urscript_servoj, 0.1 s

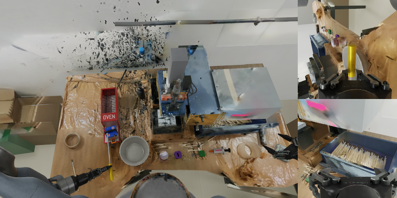R joints -119 40 107 93 38 -23 -76, 293 -569 266, 71 41 -57, 48 -87 -3, 103. L joints 105 41 12 -126 39 22 -60, 229 208 135, 42 -78 -47, -2 51 -86, 18. Camera 48 24 1187, 47 -3 -88, -5 -100 1
servoj([-2.0774, 0.7040, 1.8653, 1.6202, 0.6642, -0.4047, -1.3310]) # right
rq_move(0) # right
servoj([1.8335, 0.7071, 0.2071, -2.2060, 0.6858, 0.3836, -1.0387]) # left
rq_move(211) # left

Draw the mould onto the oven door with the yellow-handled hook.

servoj([1.7721, 0.7776, 0.2524, -2.2706, 0.6529, 0.4877, -0.9560]) # left
rq_move(255) # left
